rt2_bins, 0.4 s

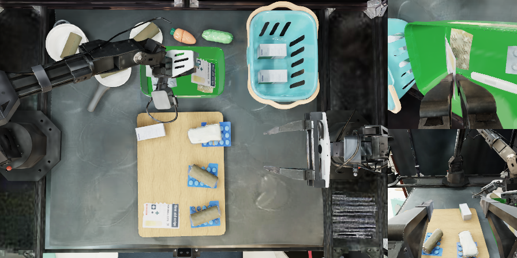R -7 -173 292, -3 100 0, 100 3 1, 63. L 205 -20 95, 0 -58 -82, -1 82 -58, 1. Camera 16 -9 868, 4 -2 -100, 0 -100 2

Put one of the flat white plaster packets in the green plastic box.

0 128 128 128 128 128 128 0 128 128 128 128 128 128 255
